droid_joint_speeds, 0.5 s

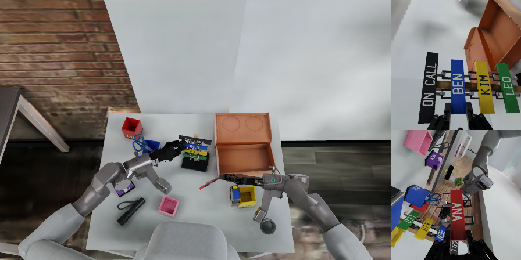R joints 2 69 -20 -109 -79 -43 -39, 335 -115 210, 16 98 -11, -41 17 89, 24. L joints -27 54 47 -109 25 -16 -10, 458 32 199, 51 -85 -16, -25 4 -97, 24. Camera 15 -21 1214, 45 1 -89, 2 -100 0

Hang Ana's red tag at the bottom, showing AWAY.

[0.00, 0.00, 0.00, 0.00, 0.00, 0.00, 0.00, 1.00, 0.00, 0.00, 0.00, 0.00, 0.00, 0.00, 0.00, 0.46]
